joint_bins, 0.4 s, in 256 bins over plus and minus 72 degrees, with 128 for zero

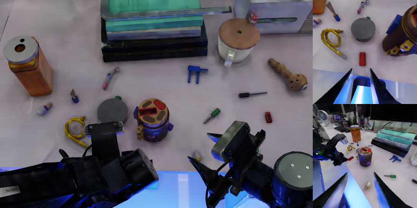R joints 44 47 14 15 -7 -2, 209 -83 125, 61 72 -33, 76 -65 0, 59. L joints -59 89 43 -27 -37 -62, 220 104 33, 60 8 -80, 13 -99 0, 34. Camera 6 3 682, 48 1 -88, 0 -100 -1

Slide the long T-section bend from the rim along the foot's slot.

128 128 128 128 128 128 174 133 133 125 140 130 134 98
